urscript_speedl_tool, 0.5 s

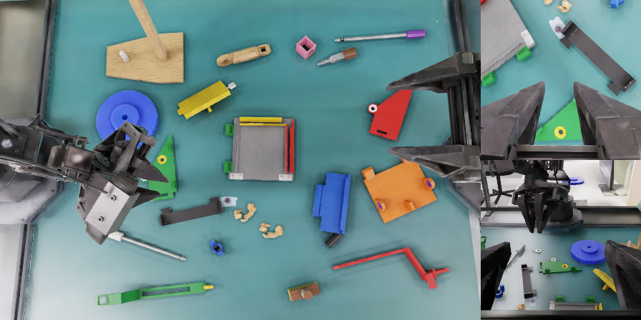R 169 483 160, -100 -1 1, 1 -2 100, 74. L -160 641 105, 58 81 -9, -54 30 -79, 20. Camera 792, -4 97 22, 100 5 0

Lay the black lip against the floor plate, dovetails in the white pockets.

speedl(in_tool([0.000, 0.000, 0.000, 0.00, 0.00, 0.00]), a=5) # right
rq_move(0) # right
speedl(in_tool([-0.018, 0.056, 0.057, -0.34, -0.35, 0.46]), a=5) # left
rq_move(188) # left
